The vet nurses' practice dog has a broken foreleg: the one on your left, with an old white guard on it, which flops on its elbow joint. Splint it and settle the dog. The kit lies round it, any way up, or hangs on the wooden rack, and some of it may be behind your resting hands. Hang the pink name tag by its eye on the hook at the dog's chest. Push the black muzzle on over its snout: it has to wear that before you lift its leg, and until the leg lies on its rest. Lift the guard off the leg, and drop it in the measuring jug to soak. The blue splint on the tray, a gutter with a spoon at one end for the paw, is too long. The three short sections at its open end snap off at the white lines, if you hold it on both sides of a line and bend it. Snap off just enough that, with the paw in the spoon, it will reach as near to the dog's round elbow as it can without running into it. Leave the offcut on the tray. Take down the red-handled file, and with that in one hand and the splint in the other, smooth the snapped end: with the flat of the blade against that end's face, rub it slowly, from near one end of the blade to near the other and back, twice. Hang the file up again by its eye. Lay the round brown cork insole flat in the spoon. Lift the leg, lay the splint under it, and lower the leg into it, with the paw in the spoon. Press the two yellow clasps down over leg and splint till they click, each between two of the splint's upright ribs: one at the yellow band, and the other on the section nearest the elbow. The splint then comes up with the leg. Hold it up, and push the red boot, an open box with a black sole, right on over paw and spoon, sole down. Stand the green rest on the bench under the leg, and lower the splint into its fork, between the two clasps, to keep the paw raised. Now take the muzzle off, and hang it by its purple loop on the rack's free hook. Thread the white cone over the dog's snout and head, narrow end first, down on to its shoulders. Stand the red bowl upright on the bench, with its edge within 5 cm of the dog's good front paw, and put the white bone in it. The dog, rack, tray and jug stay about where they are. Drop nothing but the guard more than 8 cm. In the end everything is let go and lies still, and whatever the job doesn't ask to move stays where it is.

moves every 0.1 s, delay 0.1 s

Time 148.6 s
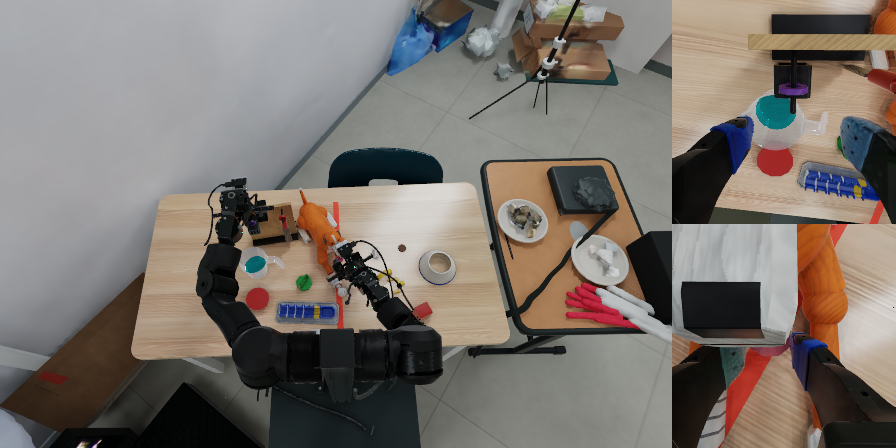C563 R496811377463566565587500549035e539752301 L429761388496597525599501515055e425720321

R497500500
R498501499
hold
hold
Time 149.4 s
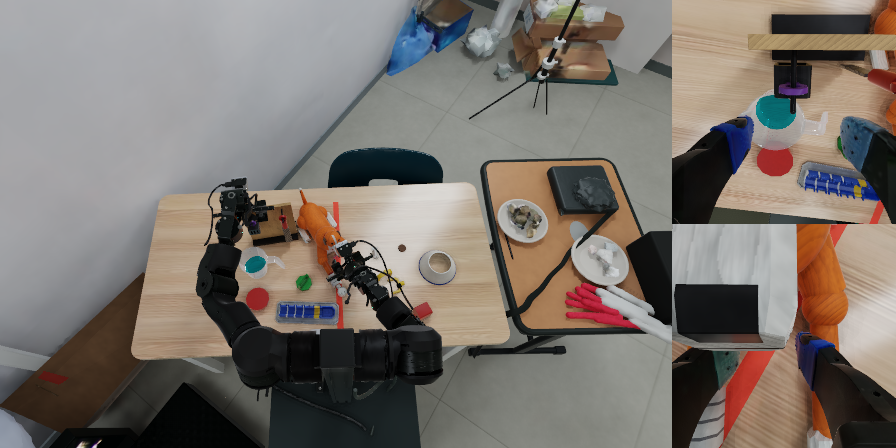C563 R495811377462566565587500550035e539752301 L429761388496597525599501515055e425720321

hold
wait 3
R501498498
R502496496
R504492492 L500499500499499500500
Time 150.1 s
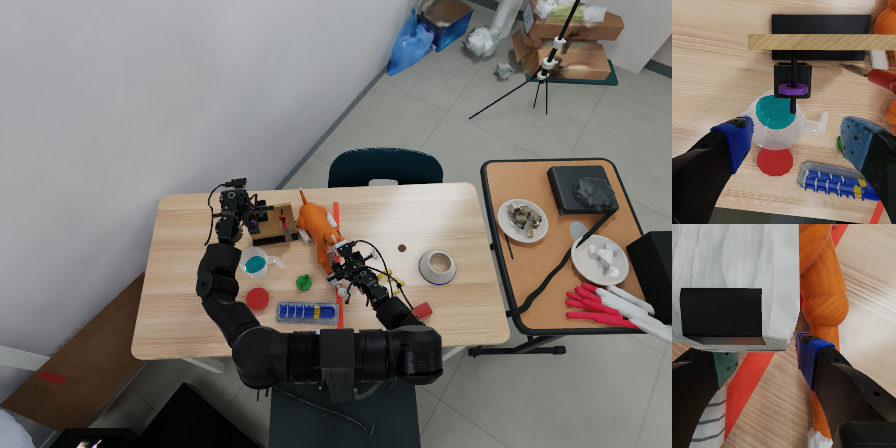C563 R495811377462565565587501550035e539752301 L429761388496597525599501515055e425720321

R507493488
R506494491
R505494493 Le495493499
R505495494 Le495491499
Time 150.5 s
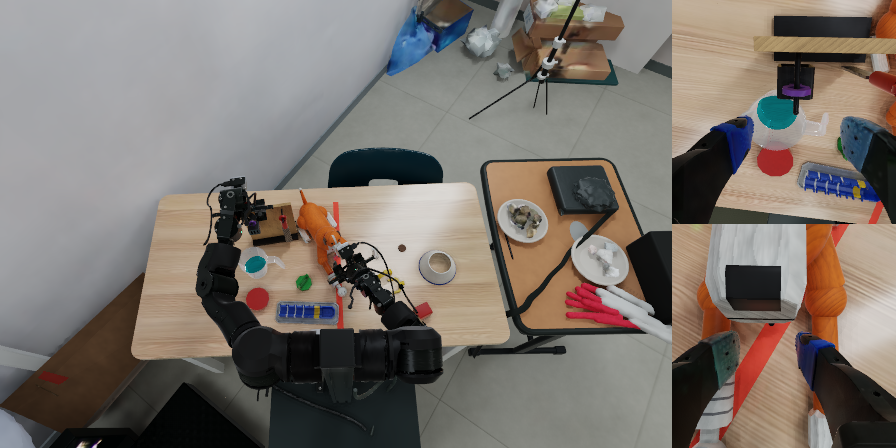C563 R496808374461565565586500551035e543752298 L429761388496597525599500516055e425719321

R505496493 L496499500
R506496494 L497499500
R504497495
R505497496
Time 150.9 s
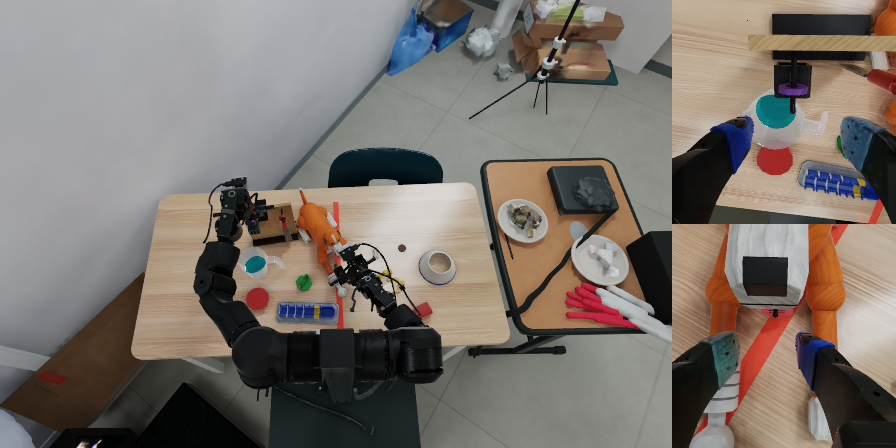C563 R497806372461565565586500551035e546753295 L429761388495597524599501515055e425718321

R505497494
R505498496 Le495492499
R504500497 Le496492499
R503501499 L497500500
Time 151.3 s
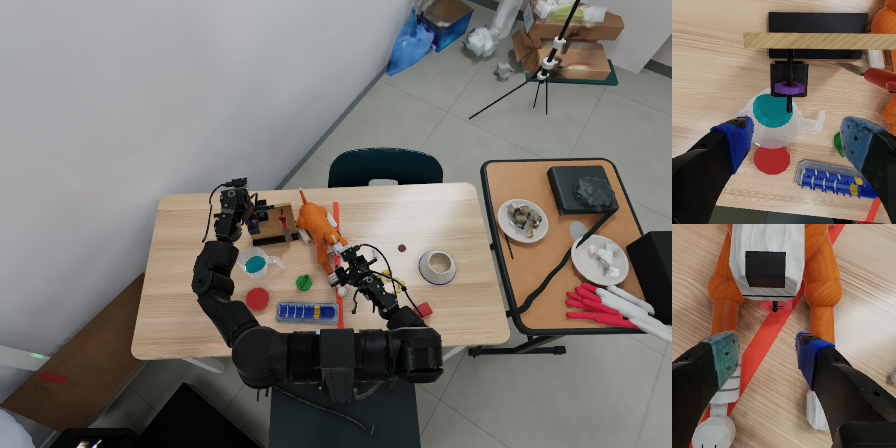C563 R498804371461565565586500551035e547753294 L429761387496597524599500515055e424716321

R503502499
R503502499
R503501499
R502502498
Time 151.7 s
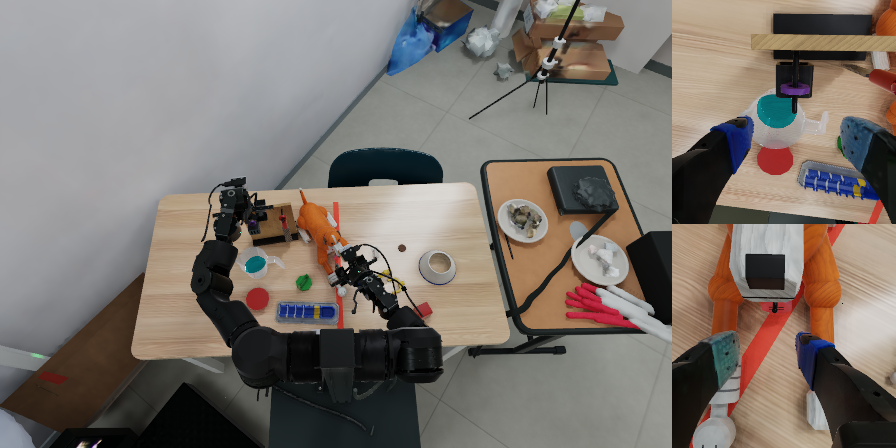C563 R498805371461565565586501551035e547753294 L429761388496597524599501515055e424716321

R501501499
hold
hold
hold
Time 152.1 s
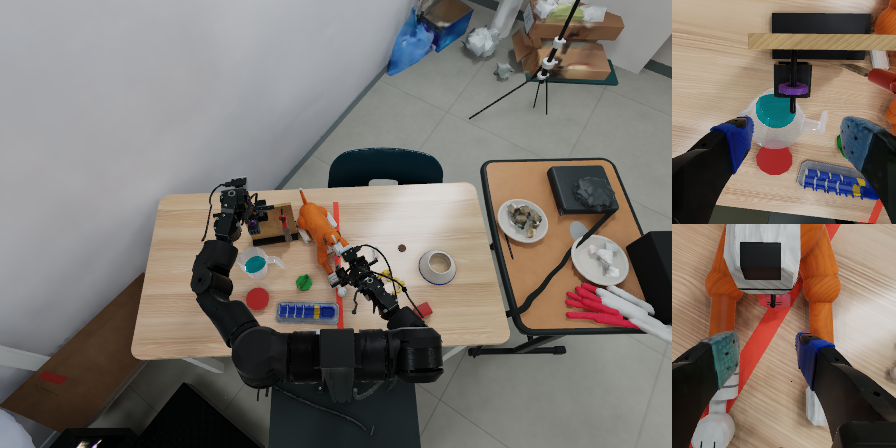C563 R498805370462566565586501551035e547753294 L429761388496597524599501515055e424716321

L499502501
L500505502
L500512503
L502518504499501499500
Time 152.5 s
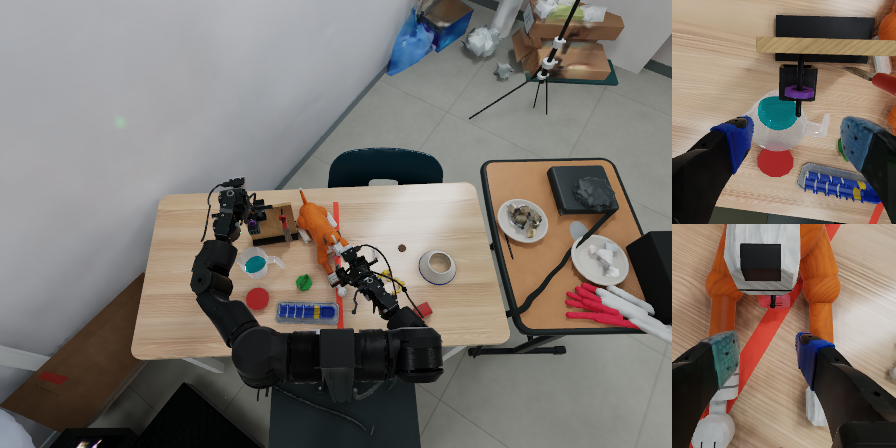C563 R498805370462566565586501551035e547753294 L428762388495597525599501517055e424716321

L503515501
L502514501499501499483
L502513503500501499483
L503514501499501499490
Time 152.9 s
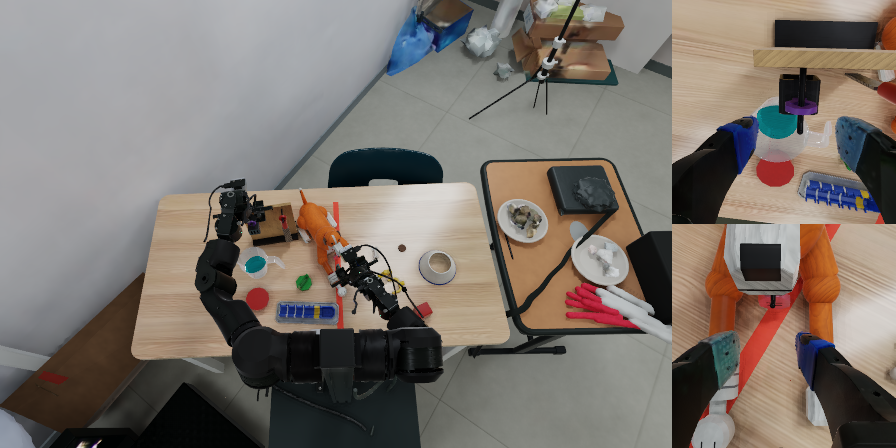C563 R498805370462566565586501550035e547753294 L427767390496597525599500516040e426717323

L503511501
L503507501
L504507501
L504509501
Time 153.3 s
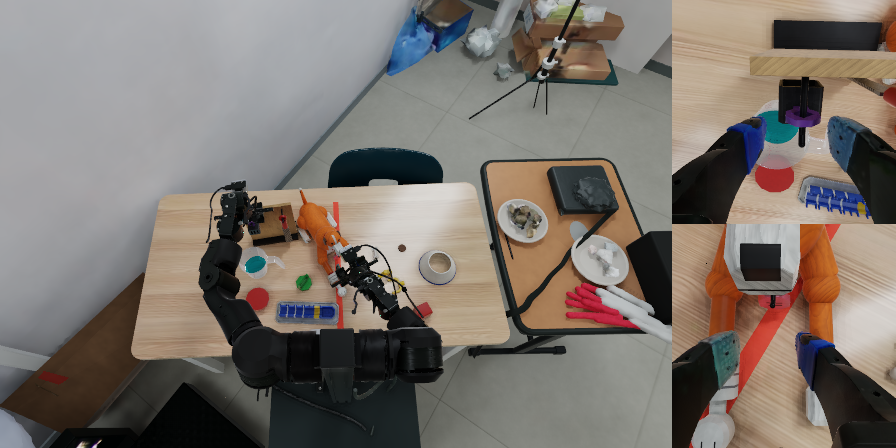C563 R498805370462566565586501550035e547753294 L427770391496597525599500517039e427718323

L504510500
L503508499
L503506500
L504505500
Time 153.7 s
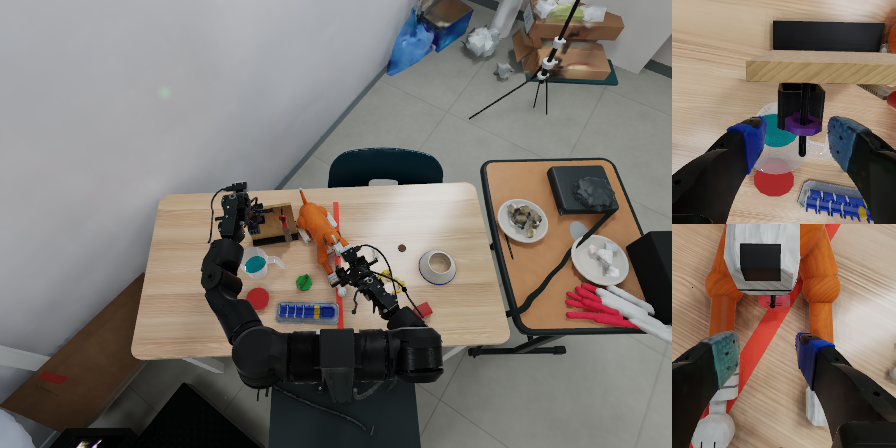C563 R498805370462566565586501550035e547753294 L427772391496597525599500517039e428719324

L504504500499501500461
L503503500499501500461
L502503499499501500475
L501502499499500500477
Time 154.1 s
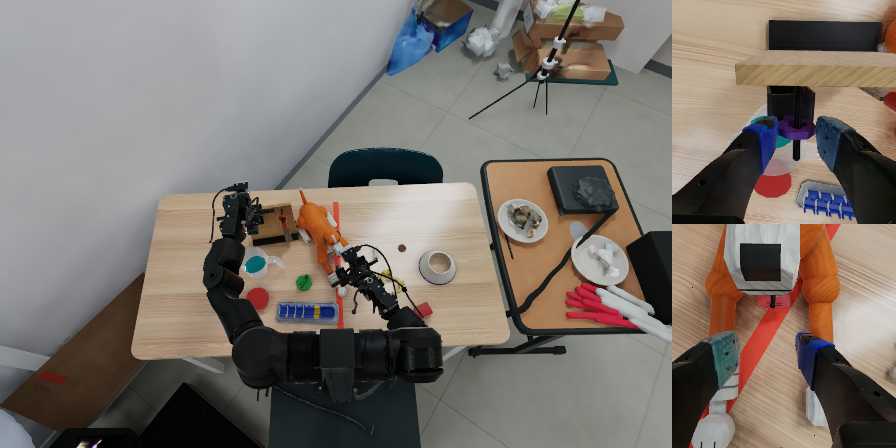C563 R498805370462566565586501550035e547753294 L428773391497597525599499516024e429719324

L501502499500500500477
L500501499500500500477
L501502499
L500502499
L501502499
L501502499
L500502499
L500502499
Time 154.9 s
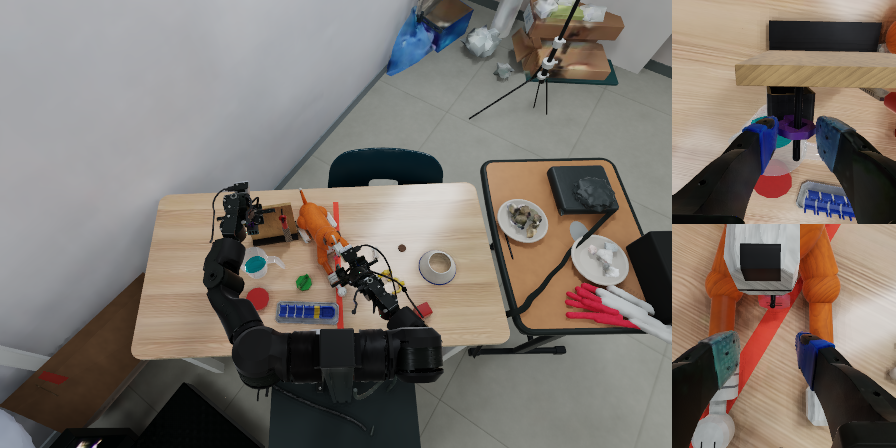C563 R498805370462566565586501550035e547753294 L428773391497597525599499516024e429719324

hold
R501499499501500499523 L501500499
R502498497503500498523
R504497493507499496514 L501499498
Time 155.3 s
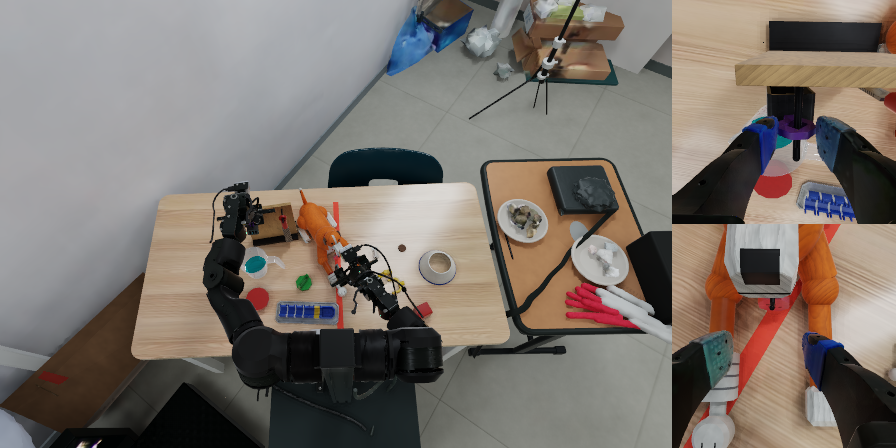C563 R499804371462565566587500550050e547753293 L428773391497597525599499516024e429719324

R507497490510499495500 L501498496
R507495487513498494500 L500498493
R508494486515498492500 L501497490
R508493485515498492500 L501496487
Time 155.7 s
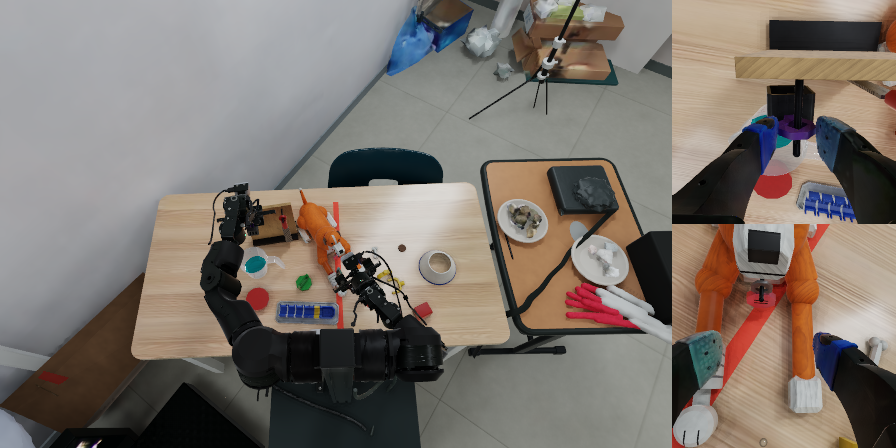C563 R502802368467556576586485549057e550753288 L428773390497597526599499516024e427720322

R507493484515498492500 L502496486
R508492484516498492500 L503495482
R508493483516498492500 L504495479
R508494484515498492500 L512497474500500497490
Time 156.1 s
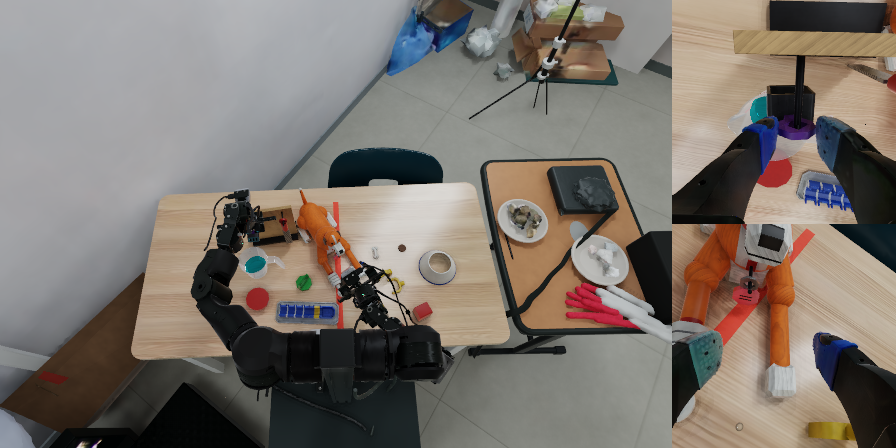C563 R506798363471541587582464544057e553752282 L429772384496597525599500517024e422721317

R508494484515498492500 L520497473502500495490
R508495486514498492500 L527497476503501493490
R508498486512498492500e495500482 L530498479504501491490
R507498488510498494500e493501482 L527499484504500492490
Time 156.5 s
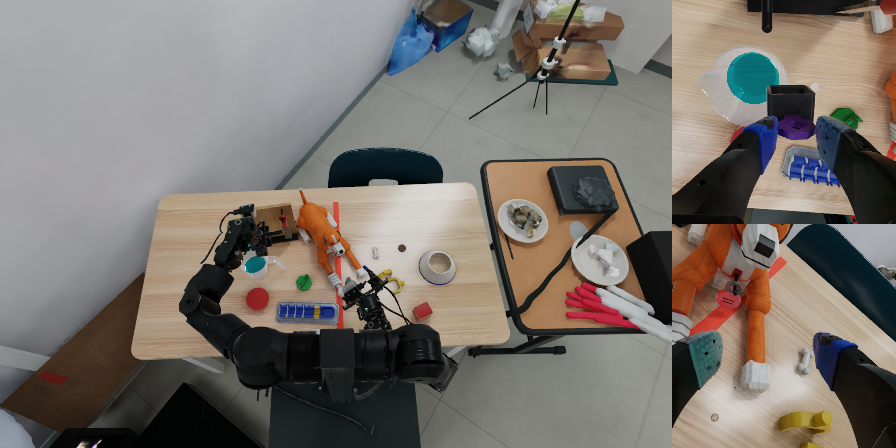C563 R509793358472523593576446536057e555751277 L438774372504597524598491517024e416724309

R508499489508500495500 L527499486504499492490
R507497490509500494500 L531499487504499491490
R506497490510499495500 L532500487504499491490e505521487
R505499490509499495500e489502486 L533501489504499491490e510525488
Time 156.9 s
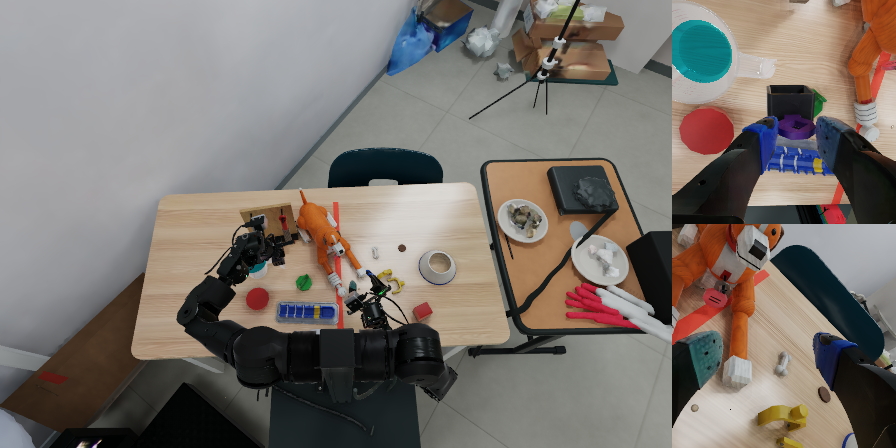C563 R511791354473511596572436528057e553752272 L449776365515595528596479519024e415728304

R505500491507499495500e486502484 L538501490504499488490
R506500492505500497500 L538501491504499488490
R504501494504500497500 L536501494504499489490
R502501495503500498500 L538501494504499489490
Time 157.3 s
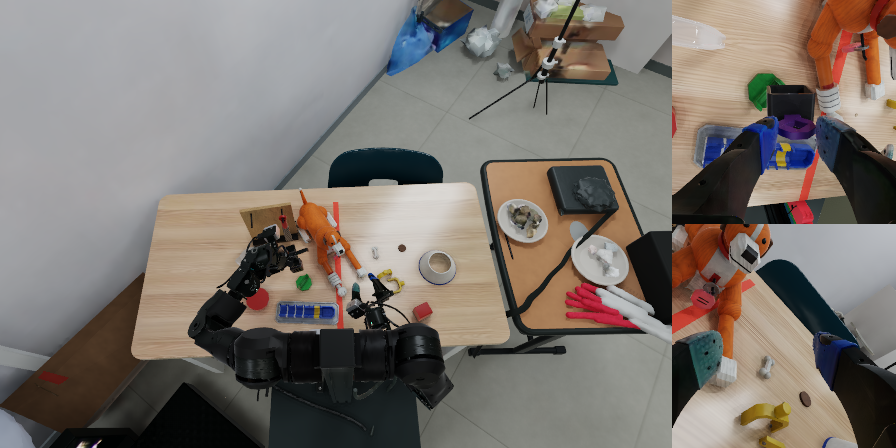C563 R513789352473501596567429520057e549752268 L464779360530590531591463520024e421739298

R501502495502499498500e488501491 L537501495504498489490e526526487
R501502497e486501489 L538501497503498488490
R502504498 L537502499504498488490
R500503498 L535501501504498489490
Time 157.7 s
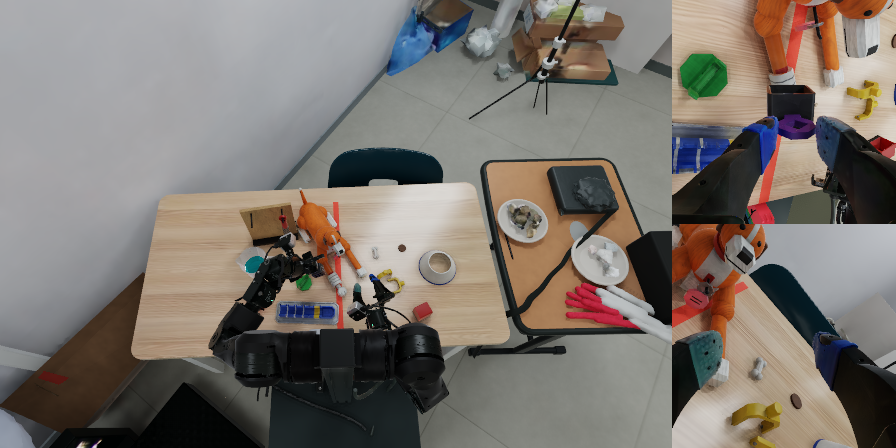C563 R514789351472499596566427518057e547752266 L478782357541585535585451520024e430748293

R498503497 L536502502504498489490
R498503497e489501494 L536501506504498489490e535516492
R499502498e487501493 L532502506503499490490e535514492
R502502500 L521500505502499493490
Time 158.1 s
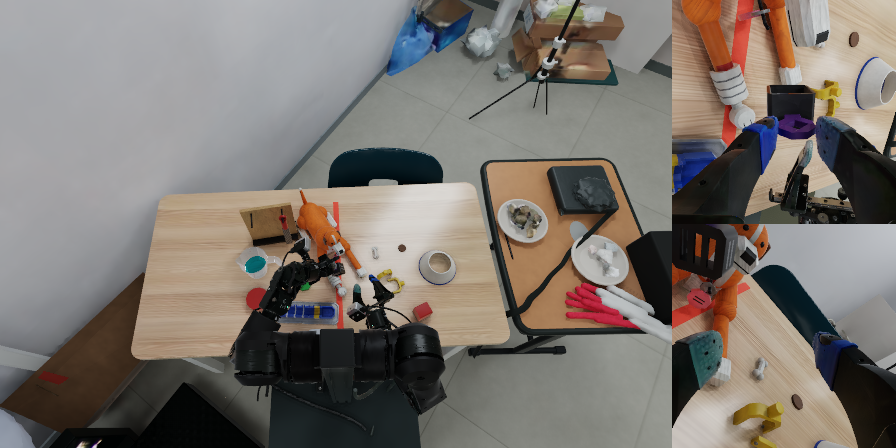C563 R513789351472499596566427519057e545752265 L492783358552576540576438519024e440753290

L515500507502499495490
L514499510503498495490
L515499508502499495490
Re490500496 L512499507502499496490
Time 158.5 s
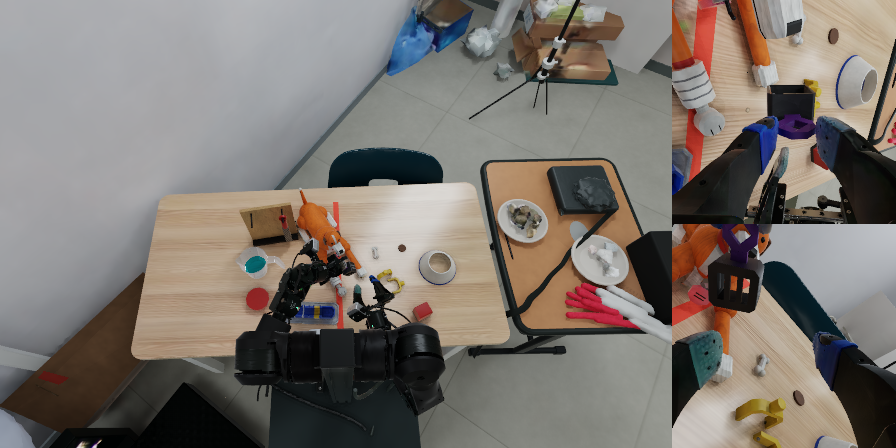C563 R514789351472500596566427519057e543752264 L500785359558570541570431519024e447756288

Re490501496 L509498507502499497490
L508497506
L507497506502499498490
L507496507502500497490
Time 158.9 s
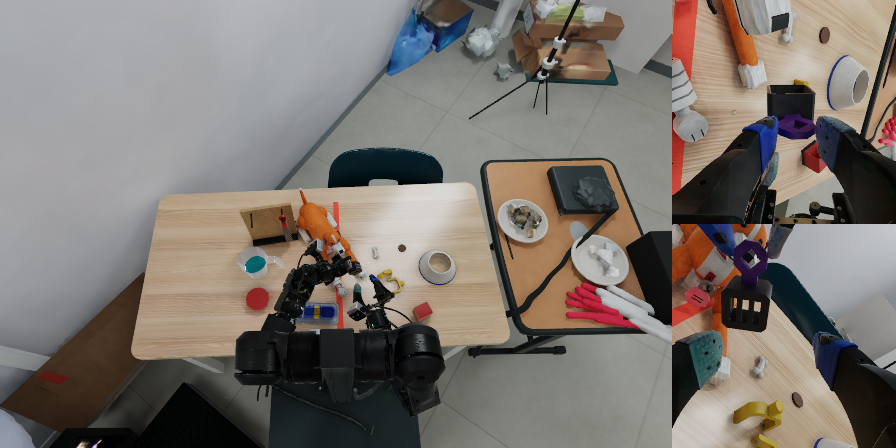C563 R514789351472499596566427519057e542753263 L503786360560568542568429519024e450756288

L507496507502500497490
L506497507
L504496507
L502495506
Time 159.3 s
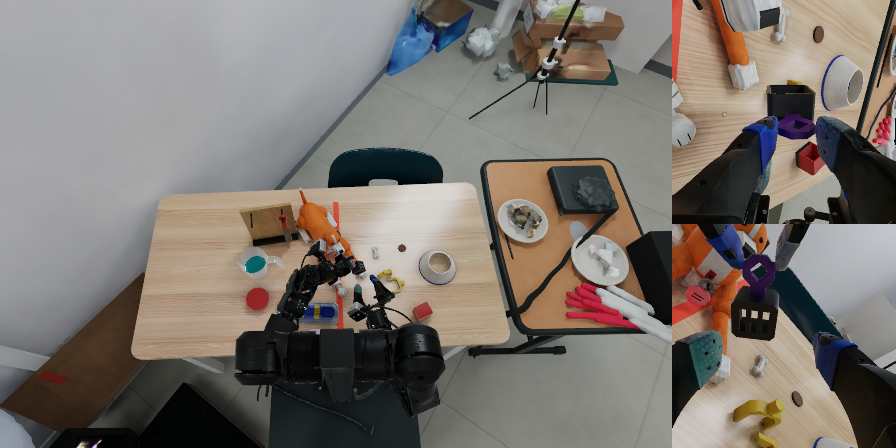C563 R514789351472500596566427519057e541753263 L505787360561567542566427519024e451756289

L500494506
L500494506
L500494506
L500494506
L500495505
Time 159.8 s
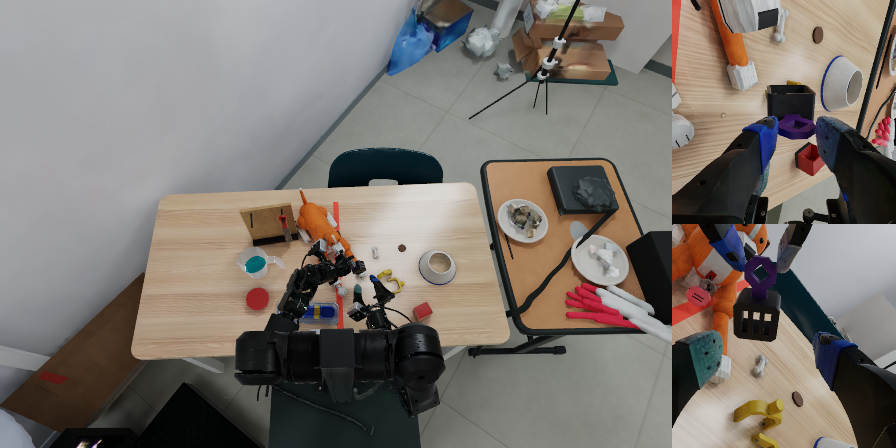C563 R514789351472500596566427519057e541753263 L505786361561567543566427519024e451756289

L500497503
L500498501
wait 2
R499501502500501502500
R498502504499501503500
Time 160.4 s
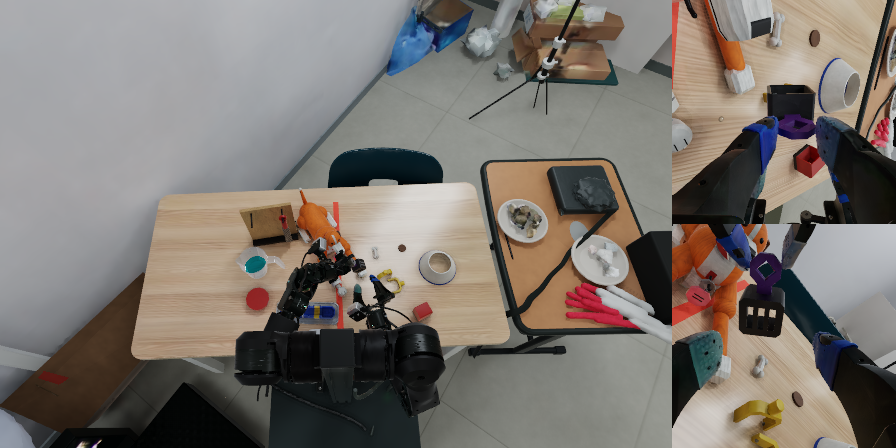C563 R514790351472500596566427519057e541753263 L505786361561566543566427518024e451756289

R496503510498501505500
R496502517499501506500
R497500513500501504500
R498500511500501503492
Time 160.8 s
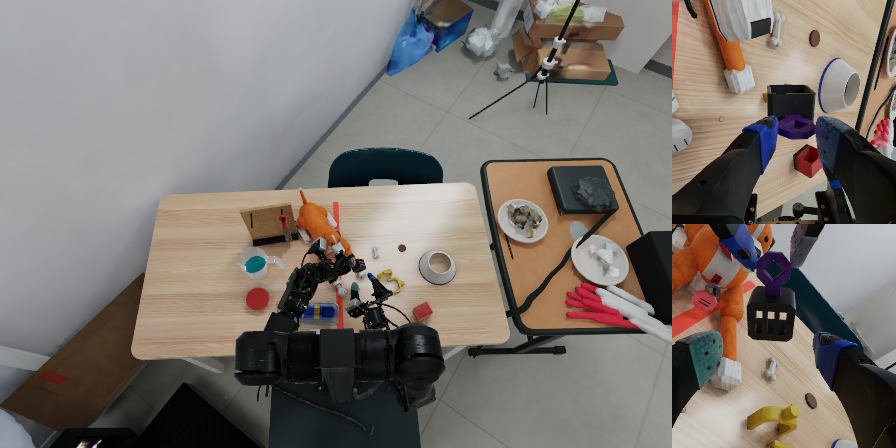C563 R512791354473500596571432520057e539754266 L505786361561566543566427518024e451756289

R498501511499501503492
R498499513500500503495
R499499511
R499499510500501501500
